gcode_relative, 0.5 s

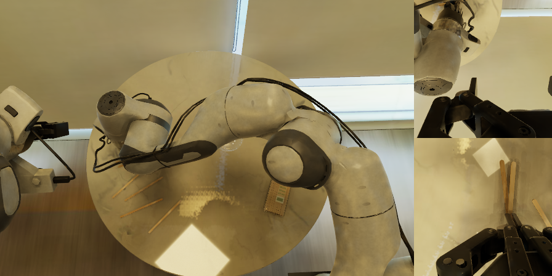R 437 234 26, 0 0 -100, -99 -15 0, 4. L 354 365 411, 52 0 -85, -1 100 0, 87. Camera -10 29 1117, 42 -2 -91, -4 -100 0

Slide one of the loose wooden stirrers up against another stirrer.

T1 G91 G1 X0.0 Y-0.2 Z0.0 A0.0 B0.0 C0.0 S0.0
T2 G91 G1 X0.0 Y0.0 Z0.0 A0.0 B0.0 C0.0 S87.6
